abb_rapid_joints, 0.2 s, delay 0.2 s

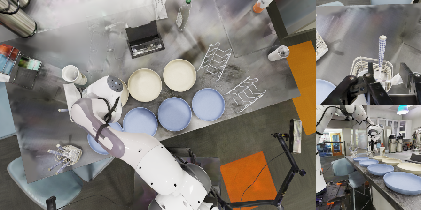R joints 17 33 27 -90 43 133 85, 511 581 187, -21 73 -65, 96 26 -1, 48. Camera 450 206 988, 10 -6 -99, 2 -100 6
MoveAbsJ [16.6,33.1,27.2,-90.2,42.6,132.6,84.9], vmax, fine, tool0;
g_MoveTo 47.8;

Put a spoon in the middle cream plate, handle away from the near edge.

MoveAbsJ [22.9,38.6,26.8,-85.8,40.9,138.0,87.5], vmax, fine, tool0;
